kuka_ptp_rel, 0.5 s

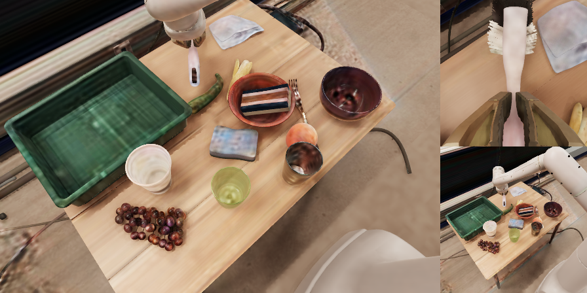R joints 14 60 29 58 -51 71 -91, 775 -81 73, 24 -30 -92, -63 -77 8, 21. Camera 297 271 618, 33 -31 -89, -69 -72 -1

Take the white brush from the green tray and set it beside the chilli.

PTP_REL {A1 0.37, A2 1.93, A3 -0.32, A4 0.10, A5 -1.57, A6 -1.06, A7 3.55}
GRIP(0.0)
